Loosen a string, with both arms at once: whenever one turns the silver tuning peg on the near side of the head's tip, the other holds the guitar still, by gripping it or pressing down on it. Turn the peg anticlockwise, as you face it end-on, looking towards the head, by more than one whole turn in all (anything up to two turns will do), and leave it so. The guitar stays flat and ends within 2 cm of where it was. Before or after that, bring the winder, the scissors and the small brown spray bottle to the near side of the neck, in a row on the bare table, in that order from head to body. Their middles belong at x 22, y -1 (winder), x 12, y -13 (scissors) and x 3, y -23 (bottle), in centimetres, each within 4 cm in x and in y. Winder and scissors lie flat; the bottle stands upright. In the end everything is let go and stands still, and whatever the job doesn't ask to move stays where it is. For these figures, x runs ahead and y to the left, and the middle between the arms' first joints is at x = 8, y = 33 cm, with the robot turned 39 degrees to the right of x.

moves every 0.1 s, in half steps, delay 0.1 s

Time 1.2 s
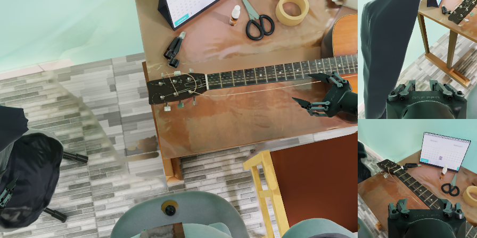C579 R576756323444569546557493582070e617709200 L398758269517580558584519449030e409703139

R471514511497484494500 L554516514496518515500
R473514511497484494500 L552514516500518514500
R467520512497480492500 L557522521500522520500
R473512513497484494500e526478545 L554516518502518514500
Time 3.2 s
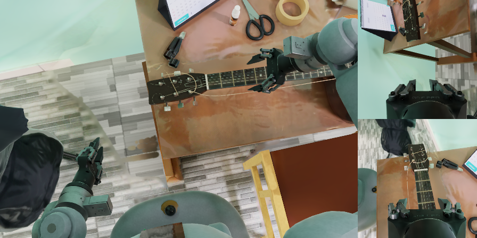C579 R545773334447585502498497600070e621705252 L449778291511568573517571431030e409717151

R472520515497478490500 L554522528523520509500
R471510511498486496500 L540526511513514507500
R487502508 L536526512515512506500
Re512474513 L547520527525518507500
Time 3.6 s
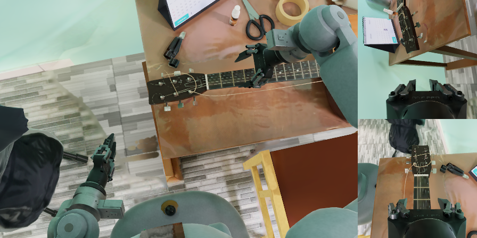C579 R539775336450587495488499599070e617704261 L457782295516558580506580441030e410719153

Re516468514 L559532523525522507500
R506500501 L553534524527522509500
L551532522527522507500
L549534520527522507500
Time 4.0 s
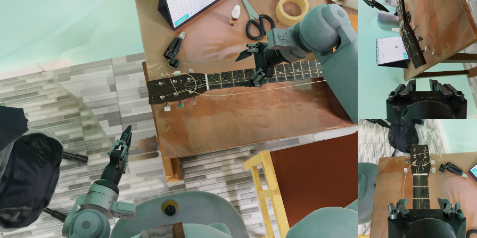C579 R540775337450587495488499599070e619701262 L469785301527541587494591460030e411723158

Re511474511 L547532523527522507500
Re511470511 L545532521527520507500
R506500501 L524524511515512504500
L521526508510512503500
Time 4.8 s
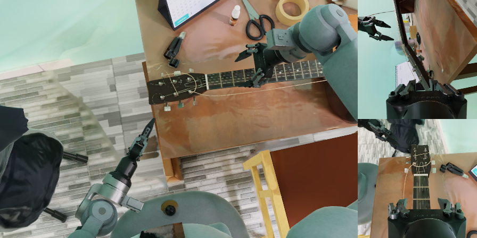C579 R539775336450586495488499599070e620698263 L483791308545515588482598493030e413732172

R504502502 L515510506508506501500
R500500500 L513510507508506501500
L511508505508506501500
L511510505506506503500
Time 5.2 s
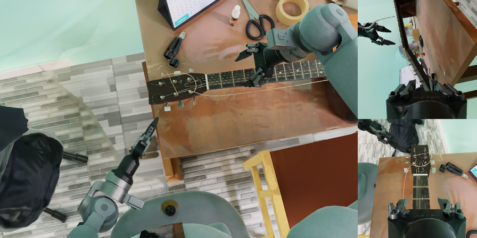C579 R540775337450587495488499599070e621696264 L486792309549509587481598500030e414734176

L511508505504506502500
Re505484507 L511506505506504501500
Re505482507 L508506503506504501500
L506506499
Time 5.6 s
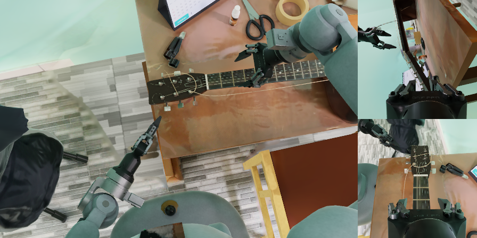C579 R539775337450587495488499599070e621695265 L488793310552506585480598505030e415735179

hold
hold
hold
hold
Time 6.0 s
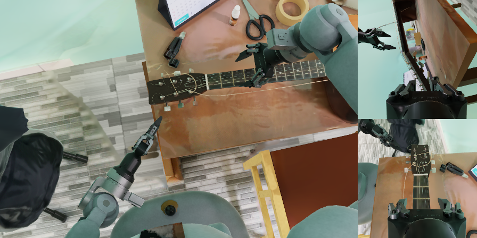C579 R540775336450587495488499599070e622694265 L488794310552506585480598506030e415735179

hold
hold
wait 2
R500516500 L505506507502500504500
R500534500 L510512515505500507500
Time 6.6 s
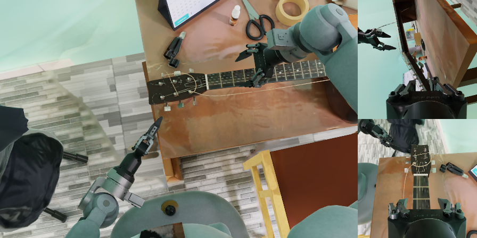C579 R540776337450587495488498599070e622694265 L488794310553506585479598506030e416736180

R500546496 L511514521505500507500
R499544492 L511516521505500507500
R499528494 L506512513503500506500
R500524496 L505510509502500504500
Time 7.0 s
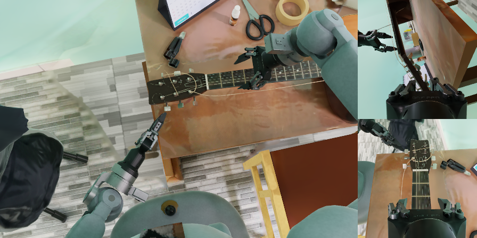C579 R540782337450587496488498599070e620696265 L491796314553505585475596510030e418738184

R500526498 L503508512503500506500
R499526494 L506506513
R499522494 L505504511502500504500
R500514496 L503504506
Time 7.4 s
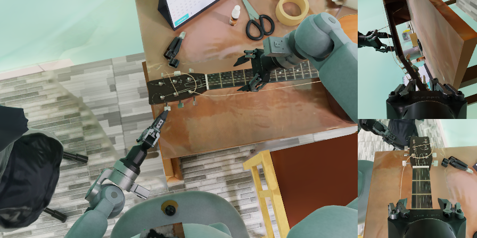C579 R540786337450587496488498599070e619697265 L492798316553505585472595512030e419739186

R500508496498500498466 L503502506500498502500
R498504498500500498466 L503502508500498504500
R498502498500498500475 L507500509502500504500e496502515
R498502498500498500491 L505500511e494502519
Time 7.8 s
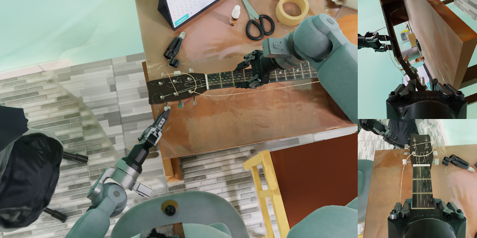C579 R540788336451587495488499599045e619698265 L493798317552506585470594512030e420739187

R498502498500500500491 L501504510502500504500
R498502498500500500491 L498504504500500504469
L500500502500500500469
L500498500500500500481
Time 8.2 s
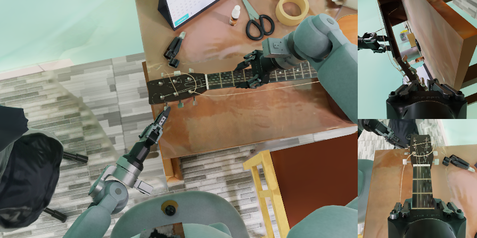C579 R540788336451587495488499599045e619698265 L493799319552506585468594513013e419739190

L500498500500500500493
L500496500500500500493
L500496500502500500493
L500496500477498458493
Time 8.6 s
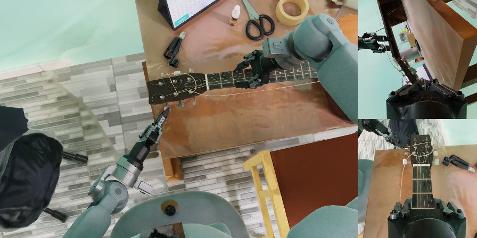C579 R540788336451587495488499599045e619698265 L493799319552506585468594513007e420739189

L500498500450494419493
L500498500443494408493
L500498500443494408494
L500500502443494408493
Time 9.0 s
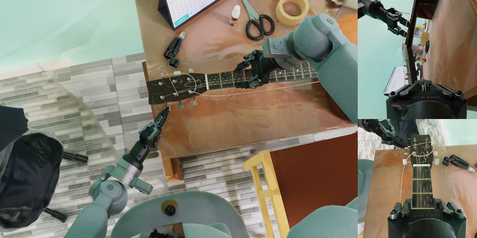C579 R540788336451587495488499599045e619698265 L493798319553506585523595479008e423740187

L500500500443494408492e511502495
L500502500443494408491e502500500
L502504498441496408490
L504506498439496407490
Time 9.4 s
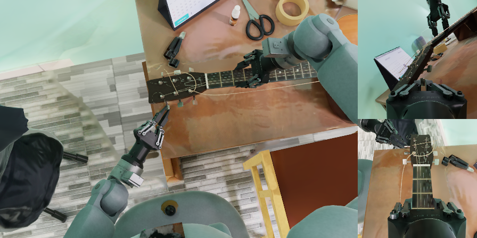C579 R540788337451587496488498599045e619698265 L492797320552505585576543451011e426740185

R500500496 L505506495438496403490
R499500494 L507506493436496399490
R497500494 L509506493435496397490
R497500494 L509506493435496397490
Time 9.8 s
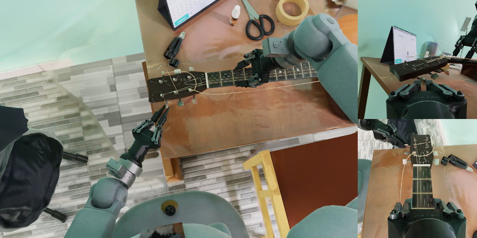C579 R540788337451587496489498599045e619698265 L491797321552506585581465453011e428741185

R497500492 L511504493440496402490e516502500
R497500492 L511502495442496406491e514502500
R497500492 L511502495443498408492
R497500494 L509500495470500447493
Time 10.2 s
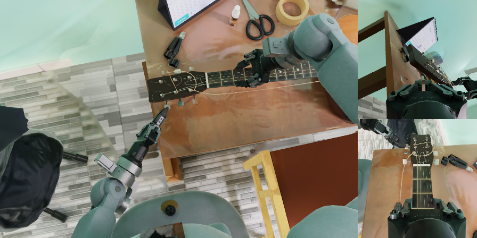C579 R540788337451587496489498599045e619698265 L491798320553506585531406487007e432741184

R497500494 L510500497494500487494
R497500494 L510500497500502498494
R497500494 L510500497
R497500494 L510500497
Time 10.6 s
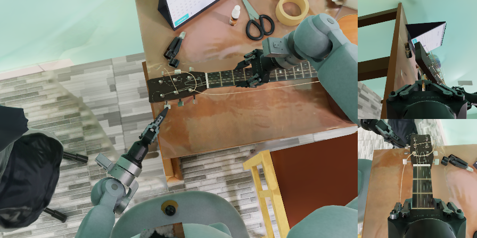C579 R540788337451587496488498599045e619698265 L491798320553505585517402495006e434741184

R497500494 L510500497
R497500494 L510500497
R497500494 L510500497
R497500494 L510500497500502500524
R497500494 L510500497500502500524
R497500494 L506498499500500498519
R497500494 L498498500500500500506
R497500494
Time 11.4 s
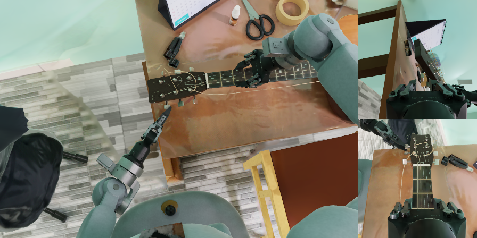C579 R540788337451587496488498599045e619698265 L492798320554505584517402495029e434741184

R497500494
R498500496
hold
L494500503508502513500
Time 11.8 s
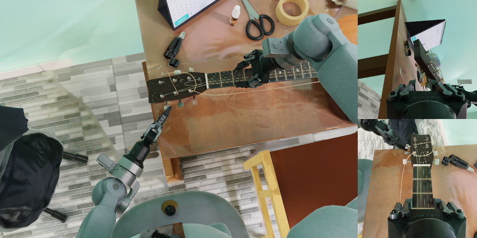C579 R540788337451587496488498599045e619698265 L492798320554505584517402495029e434741184

L492500503517502526500
L495496505537504556500
L502498500552506582500e455496513
L502496500557508590500e452494516
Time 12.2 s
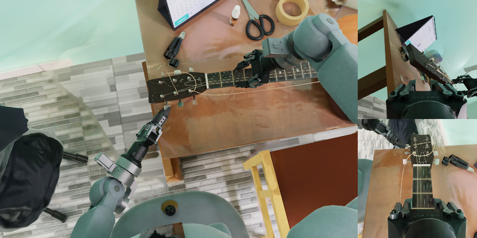C579 R540788337451587496488498599045e619698265 L491798320554506584547415476029e430741185

L508494499559508590500
L506492501559508588500
L506496499557508588500
L502494502559506588500
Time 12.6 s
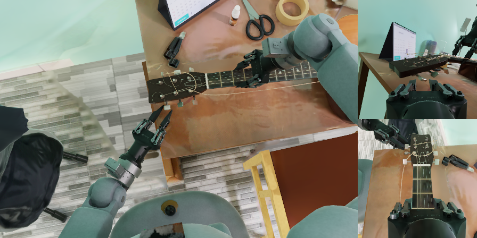C579 R540788337451587496488498599045e619698265 L491798320554507584583481448029e423740188

L504492502559506588500
L504494502559506590500
L500494502559506592500
L502494502562508595500
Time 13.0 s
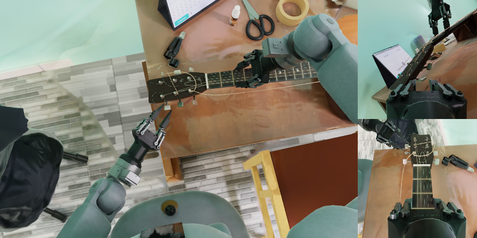C579 R540788337451587496488498599045e619698265 L492798319553507584568556453029e420739189

L502494502561508593500
L502494502559506590500
L504498500557506588500
L506500501540506562500
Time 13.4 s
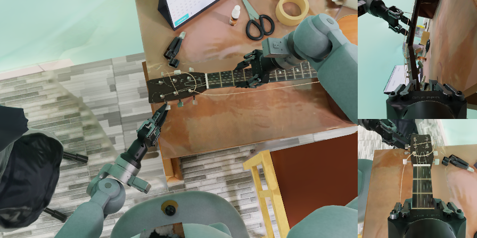C579 R540788337451587496488498599045e619698265 L492798320553506585507599488029e416739191

L507502507522504536500e503502510
L505502505512502519500e510504503
L500502504503498506470
L498504500500498500470
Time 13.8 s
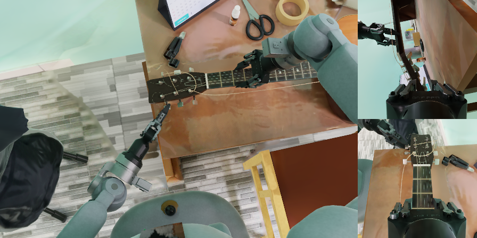C579 R540788337451587496488498599045e619698265 L493798320554506584483598505024e416739193

L502500500500500498481
L502498502500500500494
L502498502500500500494
L502498502500500500494
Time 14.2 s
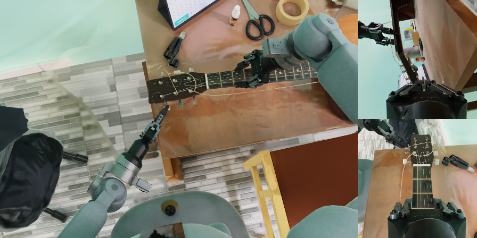C579 R540788337451587495488498599045e619698265 L493799320553506585482598504006e416739193

L502498502477498462494
L502498502453496425494
L500498500445494414494
L502498500445494414493
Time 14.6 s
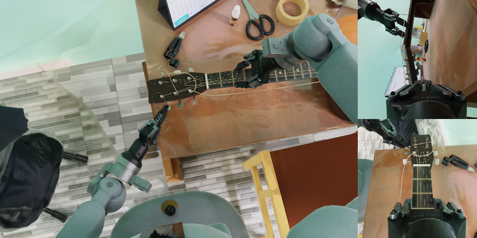C579 R540788337451587495488499599045e619698265 L493798320553506584518597481008e418739191

L502498502446494416492
L502498502446494416491
L502498500447494414490
L502498500447494414490e504502502
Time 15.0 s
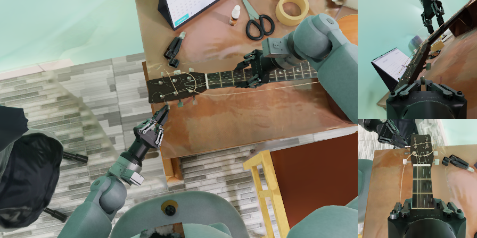C579 R540788337451587495488498599045e619698265 L493798321554507584571551451011e423740188

L502498500446494416490e498500504
L502498502445496414490
L502498500445496412490
L502500500445494414490
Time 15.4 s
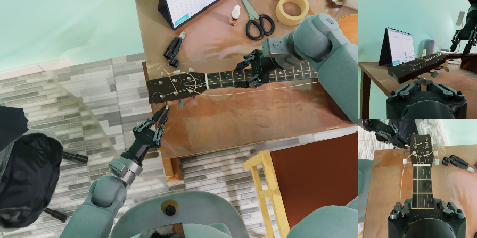C579 R540788337451587495488499599045e619698265 L492797321554506584583477449011e424740188

L502500500445494414490
L502500500445494414490
L502500500448496416490
L502500500448496416491
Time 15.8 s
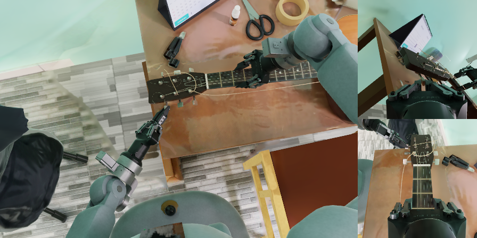C579 R540788337451587495488499599045e619698265 L491798321554506584547415476009e429741186

L502500500445494414492
L504498500445494414493
L504498500445494414494e518502496
L502498500445494414493e514500498
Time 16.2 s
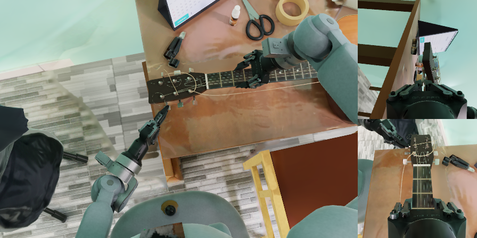C579 R540788337451587495488499599045e619698265 L491799321554506584485403516008e436742185

L504498500472498453492
L504496500495500489491
L504496500500500498491
L504496500
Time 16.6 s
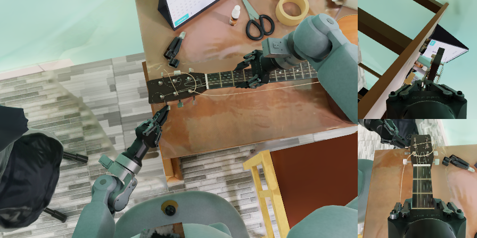C579 R540788337451587495488499599045e619698265 L491799321554505584458415533009e437742185

L502496500
L502496502
L504496502
L502498500
L502498500500500500514
L502498500500500500514
L502498502500500500511
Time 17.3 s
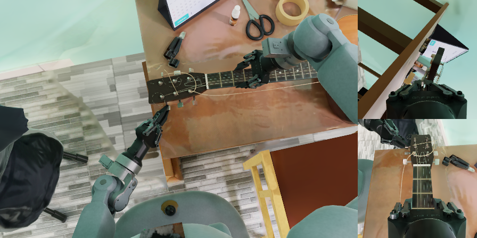C579 R540788337451587495488499599045e619698265 L492798321554505584457416532014e438742185

L498506498
L496506498
L498506498
L498504498
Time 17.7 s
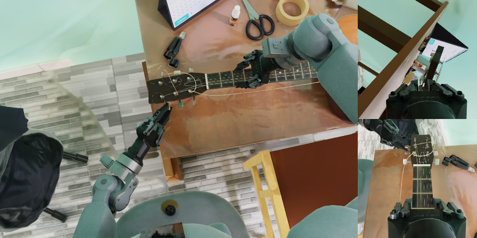C579 R540788337451587495488499599045e619698265 L492798321554505584457416532021e438742185

R500500500500500500518
R500500500500500500518
R502500502500500500515
R507498507502502500505
